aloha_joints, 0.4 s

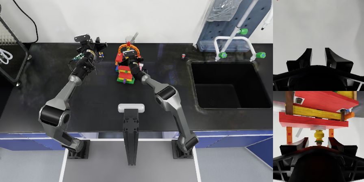R joints 35 132 -101 77 -18 -67, 568 19 173, 90 25 -35, -26 97 1, 49. L joints -17 92 -80 63 17 -81, 498 197 379, 97 -4 -23, -2 97 -25, 30. Camera -199 -12 1038, 50 -2 -87, -1 -100 2
[-0.305, 1.602, -1.399, 1.097, 0.290, -1.412, 0.35, 0.619, 2.295, -1.759, 1.342, -0.317, -1.171, 0.56]

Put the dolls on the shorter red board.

[-0.305, 1.602, -1.399, 1.097, 0.290, -1.412, 0.35, 0.632, 2.221, -1.707, 1.428, -0.327, -1.263, 0.57]
